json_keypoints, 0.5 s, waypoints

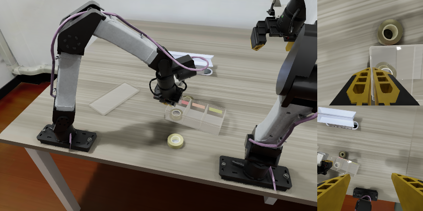R 262 -315 297, 42 7 -91, 17 -98 0, 87. L 226 -13 45, 33 -6 -94, -20 -98 0, 2. Camera -412 -124 608, 73 18 -66, 23 -97 -1
{"right": {"points": [211.6, -323.7, 406.0, 252.5, -262.1, 297.4, 271.1, -367.6, 297.4]}, "left": {"points": [186.5, -5.6, 157.7, 223.5, -24.0, 44.5, 228.0, -2.6, 44.6]}}

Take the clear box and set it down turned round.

{"right": {"points": [200.9, -261.3, 377.9, 217.9, -198.8, 266.1, 268.9, -279.5, 269.6]}, "left": {"points": [197.2, 0.1, 216.3, 231.5, -21.5, 103.0, 238.2, -2.7, 103.2]}}
